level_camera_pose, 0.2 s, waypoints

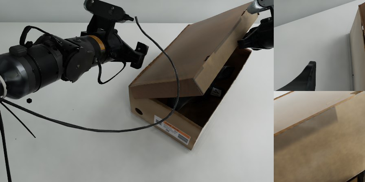R 287 388 471, -28 71 65, 92 0 40, 0. L -19 363 422, 42 51 75, 87 0 -49, 95. Camera 581, 2 79 61, 100 -2 0
R572597368472571565592500540000 L495591355542551575587500451095

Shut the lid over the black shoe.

R576605365473573563591499541000 L500594356541561568586499449092
